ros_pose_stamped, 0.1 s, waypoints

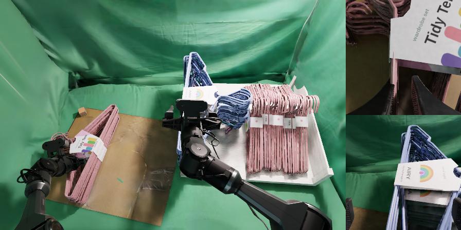R 389 9 333, 90 6 -44, 2 -99 -11, 100. L 309 460 114, 53 9 -84, 21 -98 2, 15. Camera 2 3 910, 54 8 -84, 3 -100 -8
right_pose: {position: {x: 0.3886, y: 0.0086, z: 0.3330}, orientation: {x: -0.848, y: 0.021, z: -0.528, w: 0.049}}
right_gripper: {position: 0.0998}
left_pose: {position: {x: 0.3095, y: 0.4601, z: 0.1143}, orientation: {x: -0.955, y: -0.103, z: -0.279, w: 0.018}}
left_gripper: {position: 0.0154}

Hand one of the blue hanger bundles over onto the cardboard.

right_pose: {position: {x: 0.3909, y: -0.0014, z: 0.2990}, orientation: {x: -0.865, y: 0.030, z: -0.501, w: -0.006}}
right_gripper: {position: 0.0996}
left_pose: {position: {x: 0.3145, y: 0.4641, z: 0.1271}, orientation: {x: -0.944, y: -0.109, z: -0.309, w: 0.035}}
left_gripper: {position: 0.0000}
